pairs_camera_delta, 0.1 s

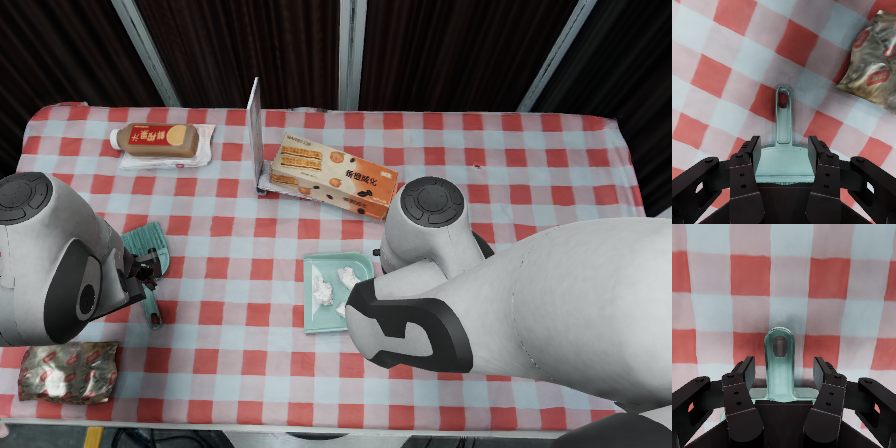R 104 105 854, 0 40 92, 2 92 -40, 55. L -325 104 817, -1 40 92, -91 38 -17, 44. Camera 872, 1 -40 -92

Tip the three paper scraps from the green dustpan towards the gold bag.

R: position x=-3 y=-1 z=+6 rotation rx=-0.2 ry=-0.4 rz=+0.6 grip=-40 | L: position x=+0 y=+0 z=+0 grip=+1
